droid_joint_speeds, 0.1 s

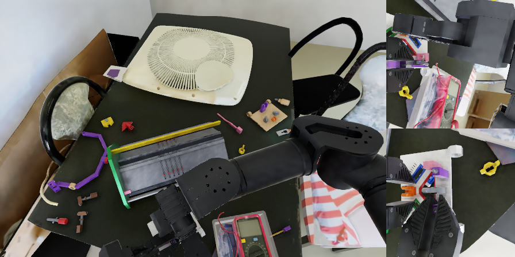R joints -83 -11 97 -107 26 -12 84, 305 128 74, 23 10 -97, -40 92 0, 30. L joints -62 102 -112 -141 40 -7 -10, 237 121 89, 36 -79 -50, -91 -41 0, 11. Camera 142 78 750, 57 -8 -82, -13 -99 0

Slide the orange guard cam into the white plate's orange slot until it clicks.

[-0.07, -0.02, -0.11, -0.13, -0.16, 0.05, 0.17, 0.72, 0.00, 0.00, 0.00, 0.00, 0.00, 0.00, 0.00, 1.00]
